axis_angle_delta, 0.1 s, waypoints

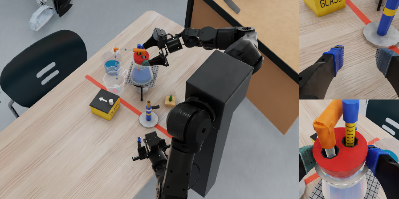R 378 -122 221, 56 76 -33, 81 -59 0, 62. L 194 85 60, 83 -46 -33, -48 -88 0, 41. Camera -186 544 1206, 35 -44 -83, -78 -63 1

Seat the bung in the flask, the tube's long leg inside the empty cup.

right position: 0.0 0.0 -0.2; rotation: -0.83 0.47 -0.28 0.6; gripper: 2.7
left position: 0.0 0.0 0.0; rotation: -0.55 0.01 -0.84 0.5; gripper: 4.2
